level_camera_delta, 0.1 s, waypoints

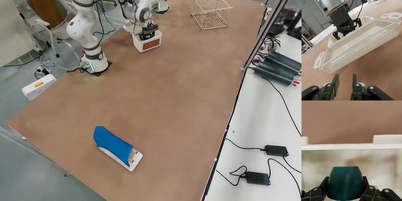R -48 840 1242, 0 100 0, -87 0 -49, 64. L -138 776 1506, 46 34 -82, -83 48 -27, 28. Camera 873, -2 81 59, 100 2 0

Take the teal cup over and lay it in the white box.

R500505499500500500461 L500500500500500500499
